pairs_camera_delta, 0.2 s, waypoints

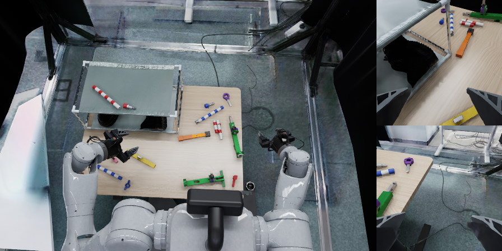R 375 33 1286, -20 -50 85, 97 -19 11, 79. L -243 67 1183, 55 -19 81, 59 78 -21, 69. Camera 1304, 0 -38 -92

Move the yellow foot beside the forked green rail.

L: position x=-11 y=+11 z=+28 rotation rx=-1.9 ry=+1.8 rz=+14.9 grip=-12
